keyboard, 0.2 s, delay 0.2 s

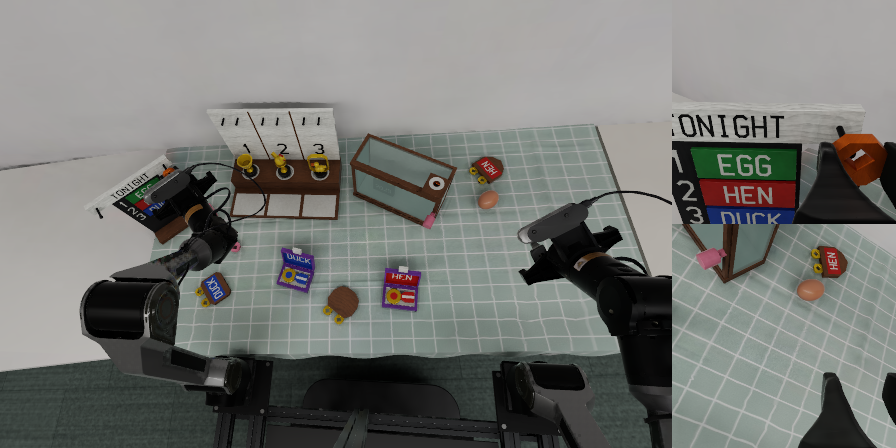R 303 601 215, 2 79 61, 87 -32 38, 34. L -427 647 412, -63 12 77, 77 1 64, 28. Camera 850, -9 91 40, 100 9 0

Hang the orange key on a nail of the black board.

L> a2 w2 x28
